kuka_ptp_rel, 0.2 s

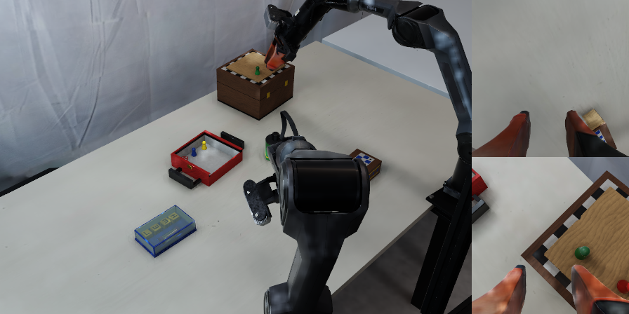R joints -3 129 -116 31 63 -60, 543 -225 166, 39 42 -82, 74 -67 0, 31. L joints -34 77 -35 -22 31 -87, 179 87 111, 20 -39 -90, 84 -40 36, 26. Camera -301 715 870, 56 -54 -63, -70 -72 0

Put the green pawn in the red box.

R: PTP_REL {A1 -0.53, A2 0.72, A3 -1.35, A4 0.56, A5 -0.15, A6 0.31}
R: GRIP(32.2)
L: GRIP(26.5)
